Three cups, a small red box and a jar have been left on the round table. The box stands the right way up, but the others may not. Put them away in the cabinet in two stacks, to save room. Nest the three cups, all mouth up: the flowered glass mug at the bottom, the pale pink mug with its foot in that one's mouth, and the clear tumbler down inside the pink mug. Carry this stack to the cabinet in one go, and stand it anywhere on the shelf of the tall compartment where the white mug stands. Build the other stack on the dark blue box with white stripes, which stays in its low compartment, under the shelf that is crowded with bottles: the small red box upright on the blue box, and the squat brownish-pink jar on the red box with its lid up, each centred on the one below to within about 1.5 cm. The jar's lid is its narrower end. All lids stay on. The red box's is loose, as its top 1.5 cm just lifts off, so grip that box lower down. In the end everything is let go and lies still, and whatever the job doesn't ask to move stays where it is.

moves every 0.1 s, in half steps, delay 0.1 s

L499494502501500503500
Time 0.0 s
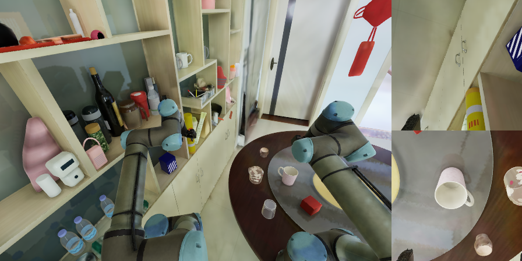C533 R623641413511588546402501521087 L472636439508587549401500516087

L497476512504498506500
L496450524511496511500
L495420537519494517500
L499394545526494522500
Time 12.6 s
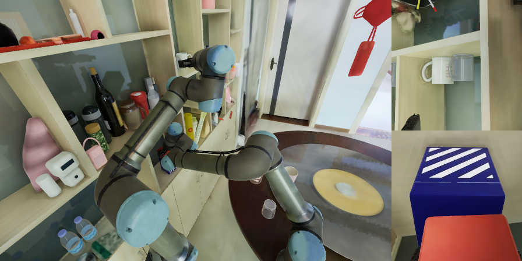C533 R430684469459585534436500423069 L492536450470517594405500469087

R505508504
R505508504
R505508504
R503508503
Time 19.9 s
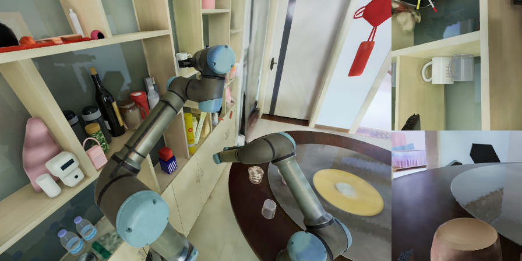C533 R617731511595524517518500402087 L492536450470517594405500469087

R521508502
R519508501
R519508501
R514506502
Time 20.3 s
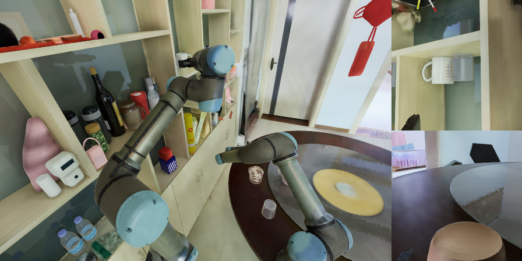C533 R622733512595524517518500402087 L492536450470517594405500469087

R510506502
R510504502
R506504500500500500460
R503502499500500500460
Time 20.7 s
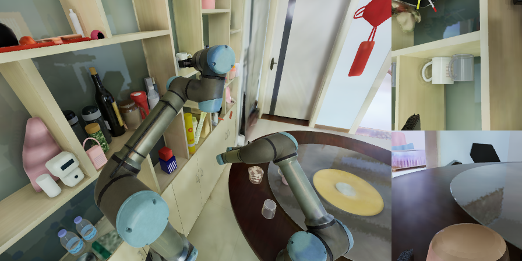C533 R623733512595524517518500402086 L492536450470517594405500469087

R500502500500500500460
R500500500500500500460
R500500500500500500460
R500500500500500500460
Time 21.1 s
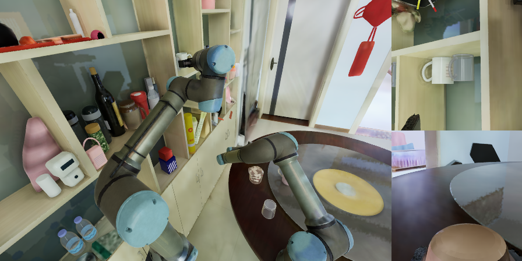C533 R623733512595524517518500402068 L492536450470517594405500469087

R500492500500500500460
R500484500
R500466500
R500454500
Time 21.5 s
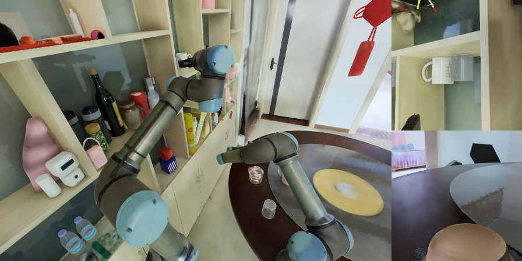C533 R623731512595524517518500402068 L492536450470517594405500469087

R481452494505498509490
R464460487507498518490
R438460478514496530490
R428454474516496535490
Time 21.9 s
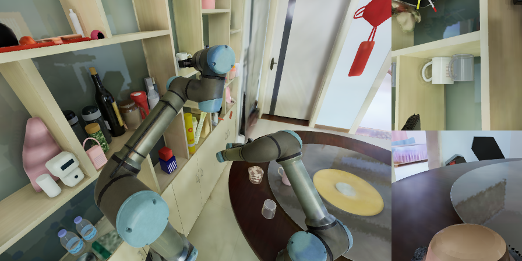C533 R618723510593533520519506402068 L492536450470517594405500469087

R421448471519494538490
R423448472518494540490
R421448471518494540490
R421448471517496537490
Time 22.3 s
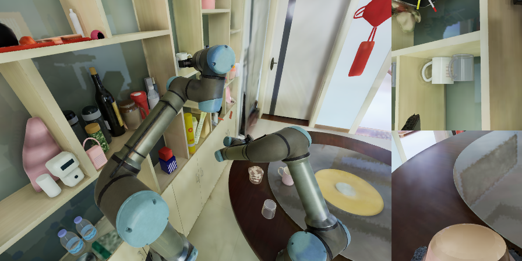C533 R604714505581552528519522404068 L492536450470517594405500469087

R421448471517496537490
R423448472517496537490
R420448473518494540490
R420448473519494538490
